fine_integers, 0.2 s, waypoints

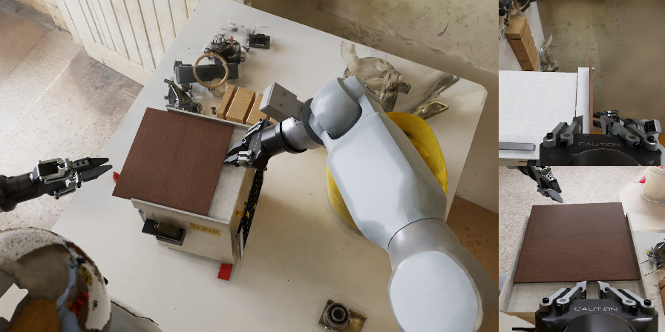R 436 26 274, -13 60 -79, 98 21 -1, 17. L 318 226 265, 73 -68 0, 0 0 100, 27. Camera 43 -229 1156, 40 22 -89, 47 -88 0
43647,2609,27425,-16191,-19936,-5490,1698,31823,22609,26520,14743,6423,6374,2730

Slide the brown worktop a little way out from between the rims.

43512,2539,30266,-15553,-20740,-5347,1846,33931,20540,26558,14711,6564,6509,2795
